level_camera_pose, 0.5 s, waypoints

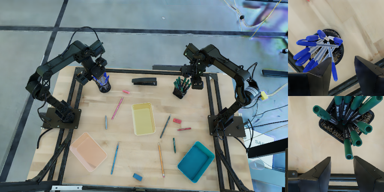R 298 862 502, 1 100 -2, 8 2 100, 26. L -273 856 514, 5 100 -5, -62 -1 -78, 28. Camera 1039, 1 91 42, 100 -1 0
R574715376501600498508502600026 L432714378505600495438499422028

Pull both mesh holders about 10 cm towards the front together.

R574715376502600498447503585027 L428714381500600497436498423028
